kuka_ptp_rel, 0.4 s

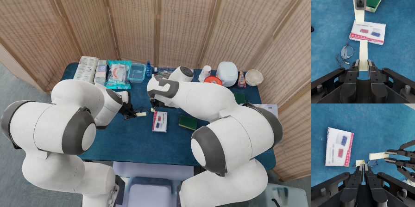R joints 17 0 8 -142 40 143 117, 421 2 167, -6 41 -91, -16 90 41, 3. L joints -1 -2 -9 -156 -66 146 84, 393 122 115, 8 -52 -85, -98 -17 1, 16. Camera -94 -31 1104, 49 3 -87, 7 -100 1

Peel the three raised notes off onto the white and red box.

R: PTP_REL {A1 0.05, A2 -0.11, A3 -0.07, A4 -0.14, A5 0.01, A6 0.01, A7 -0.07}
R: GRIP(0.0)
L: PTP_REL {A1 0.09, A2 -0.11, A3 0.02, A4 -0.10, A5 0.04, A6 -0.05, A7 0.06}
L: GRIP(0.0)
